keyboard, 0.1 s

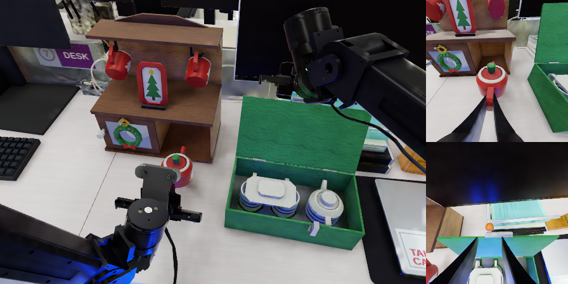R 180 352 483, 15 65 74, 98 0 -20, 36. L -94 525 366, 18 29 94, 98 3 -19, 11. Camera 607, 0 72 69, 100 0 0

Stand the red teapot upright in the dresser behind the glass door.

R> x1 L> f5 w13 q1 x11
